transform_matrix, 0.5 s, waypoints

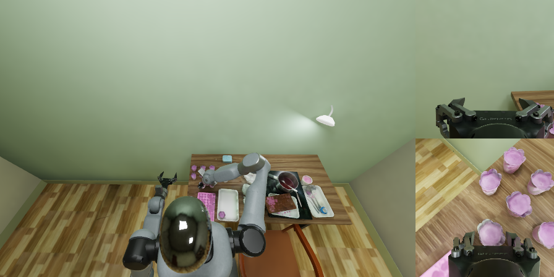R 478 -16 38, 27 22 -94, 64 -77 0, 61. L 543 228 168, 95 -14 -29, -15 -99 -1, 102. Camera -98 -64 1289, 65 -2 -76, -6 -100 -3
right matrix: 0.719 0.642 0.265 0.478 0.605 -0.766 0.217 -0.016 0.342 0.005 -0.940 0.038; gripper: 0.061
left matrix: 0.282 -0.147 0.948 0.543 -0.050 -0.989 -0.139 0.228 0.958 -0.008 -0.287 0.168; gripper: 0.102

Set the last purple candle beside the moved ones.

right matrix: 0.643 0.715 0.274 0.430 0.663 -0.699 0.269 -0.050 0.384 0.008 -0.923 0.088; gripper: 0.062
